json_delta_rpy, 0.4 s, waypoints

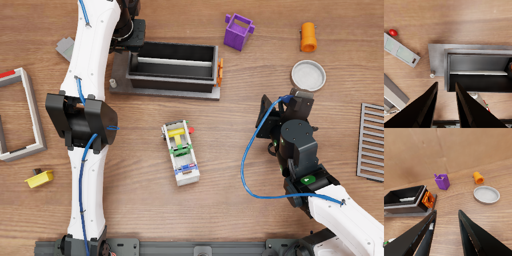R 341 -161 144, 92 9 -38, -1 -97 -26, 40. L 475 185 143, 5 -1 -100, -6 -100 0, 32. Camera 28 35 895, 31 -1 -95, 0 -100 1

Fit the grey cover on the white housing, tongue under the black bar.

{"right": {"position": {"x": -0.2, "y": -0.1, "z": -0.2}, "rotation": {"roll": 0.0, "pitch": 0.1, "yaw": 0.0}, "grip": 0.42}, "left": {"position": {"x": -0.1, "y": -4.0, "z": -16.3}, "rotation": {"roll": -0.2, "pitch": -0.7, "yaw": -0.4}}}
